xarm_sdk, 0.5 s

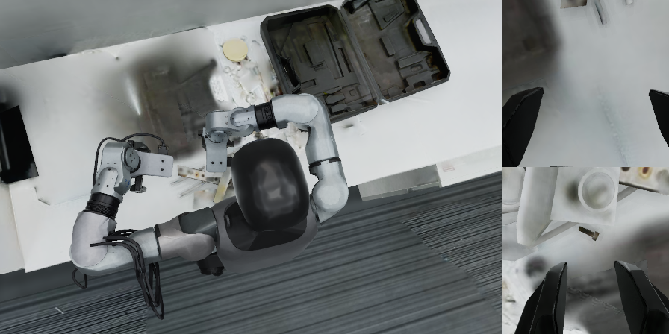R 207 50 78, -8 2 -100, 22 98 0, 34. L 167 234 114, -6 -17 -98, -96 27 1, 82. Camera 0 133 1023, 14 -17 -97, -20 -97 14
right.set_servo_cartesian([206.8, 49.7, 78.4, -179.9, -4.9, 167.5])
right.set_gripper_position(352)
left.set_servo_cartesian([167.2, 234.1, 114.2, 179.2, -10.2, -105.5])
left.set_gripper_position(850)

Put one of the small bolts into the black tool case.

right.set_servo_cartesian([204.7, 54.4, 58.0, -180.0, -10.3, 186.5])
right.set_gripper_position(237)
